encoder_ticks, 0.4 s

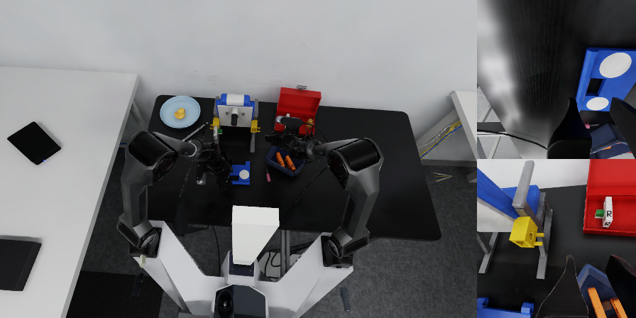R joints 26 112 -48 30 -18 -6, 412 -129 129, 71 18 -68, 6 -98 -19, 38. L joints -36 113 -50 -36 23 -97, 252 53 64, 5 -32 -95, 100 2 5, 44. Camera -150 14 988, 46 1 -89, 5 -100 2
2346,3319,1503,2389,1846,1985,38,1638,3335,1476,1642,2306,941,44

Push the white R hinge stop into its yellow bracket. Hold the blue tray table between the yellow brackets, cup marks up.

2329,3432,1443,2492,1734,1882,41,1635,3343,1478,1636,2289,945,45
